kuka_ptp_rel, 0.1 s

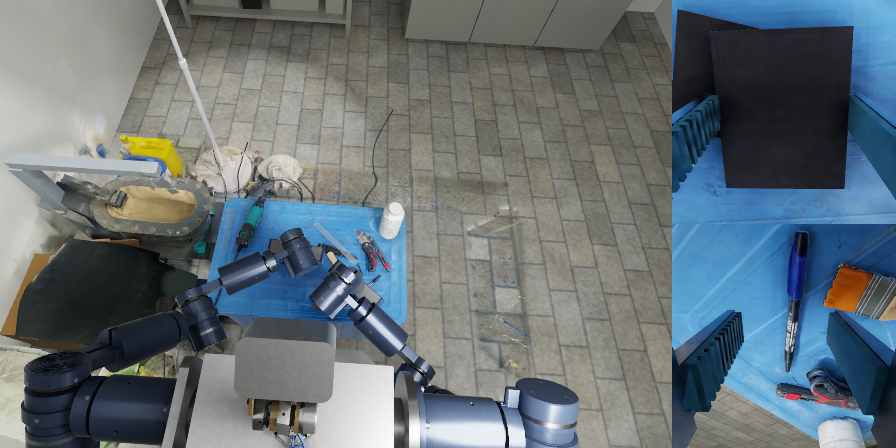R joints 122 -125 46 64 -15 -111 88, 366 -125 72, 19 -17 -97, 64 77 -1, 44. L joints -123 -117 148 -49 -6 84 -55, 474 75 21, 18 1 -98, -10 -99 -3, 63. Camera -20 -47 1256, 46 1 -89, 6 -100 2

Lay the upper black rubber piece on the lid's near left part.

R: GRIP(44.1)
L: PTP_REL {A1 2.17, A2 2.63, A3 0.74, A4 -7.90, A5 0.32, A6 4.27, A7 -0.55}
L: GRIP(50.8)
